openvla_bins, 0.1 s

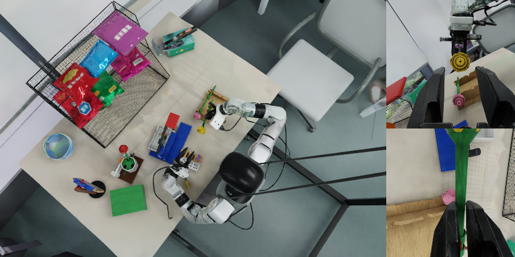R 67 -55 1254, -62 25 74, -71 -57 -41, 9. L -14 103 1173, 58 -82 -2, 76 53 38, 29. Camera 1331, 0 -28 -96

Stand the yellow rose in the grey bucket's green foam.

124 134 122 122 123 125 0 128 128 128 128 128 128 92
